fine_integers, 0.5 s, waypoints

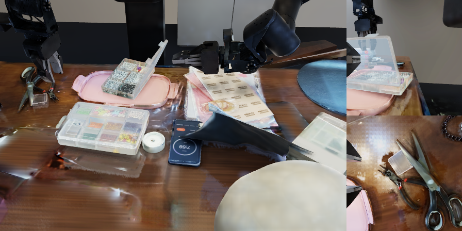R 319 -218 101, -10 4 -99, -94 32 11, 36. L 247 129 106, -15 -98 -14, -4 14 -99, 0. Camera 1117 117 613, -77 0 -64, 0 100 0
31900,-21789,10055,17889,-25010,-1416,3593,24667,12921,10554,-995,-22648,19676,0

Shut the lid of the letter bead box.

28126,-26307,14049,17540,-24501,-2486,4950,26172,10653,10226,-1106,-22402,19474,0
